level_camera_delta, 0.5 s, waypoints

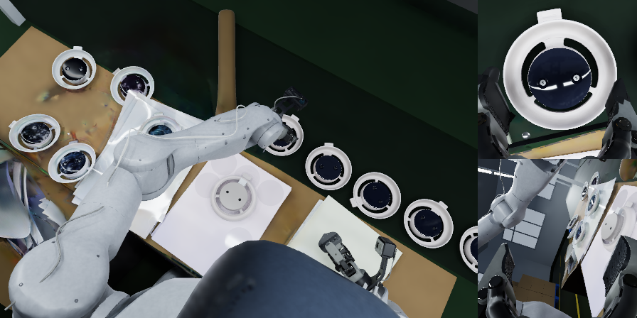R 218 869 68, -60 -13 79, 18 94 29, 97. L 143 1003 426, 36 87 34, 68 1 -73, 97. Camera 1064, 0 95 31, 100 0 0

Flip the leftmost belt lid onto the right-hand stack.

R500500500500500500501 L502510500500500499499
